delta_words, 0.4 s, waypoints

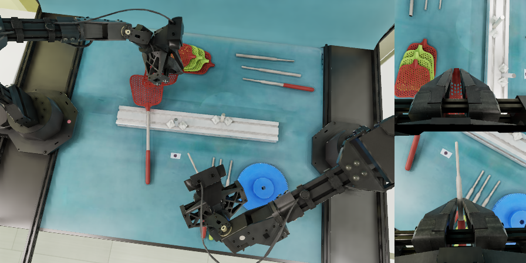R 32 771 76, -21 82 53, 91 -3 40, 8. L -38 756 412, 63 77 -6, -6 -4 -100, 8. Camera 897, 1 96 29, 100 -1 0

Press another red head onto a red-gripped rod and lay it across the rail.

R right 42 up 30 away 63 ccw 27 tipleft 1 close 8 L left 19 up 18 near 128 tipaway 2 ccw 9 tipleft 5 close 8
